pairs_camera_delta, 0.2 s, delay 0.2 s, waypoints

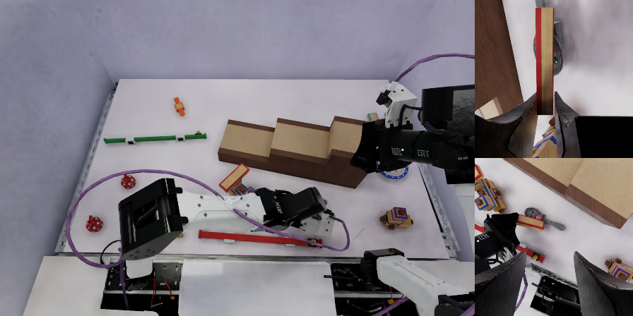R 282 -3 626, -32 -13 94, 94 -19 30, 53. L 134 127 816, 39 1 92, -21 97 8, 15. Camera 836, -2 -51 -86

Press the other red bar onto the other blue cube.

R: position x=-22 y=+14 z=+8 rotation rx=-13.3 ry=-3.5 rz=+8.9 grip=+2 | L: position x=-39 y=-63 z=-53 rotation rx=+14.6 ry=+1.5 rz=+0.0 grip=-15
